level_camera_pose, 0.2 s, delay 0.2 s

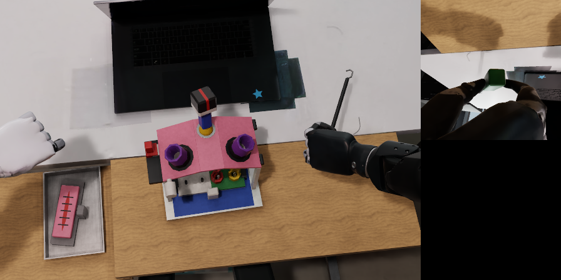R 226 991 380, 19 83 52, -98 14 14, 20, tips 10 95 160, 10 140 177, -5 100 117, -19 108 113, -38 117 111. L -296 888 333, -13 95 29, 90 -1 43, 54, tips 9 94 159, 11 168 162, 26 112 111, 34 109 111, 57 108 108. Camera 1117, 0 93 37, 100 0 0
R557748345519583552402514514020t500500500i500500500m500500500r500500500l500500500 L426722333487595529590499543054t500500500i500500500m500500500r500500500l500500500

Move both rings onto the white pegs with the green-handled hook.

R567760350529578556405531505000t500499500i500499500 L426722333487595529590499543057
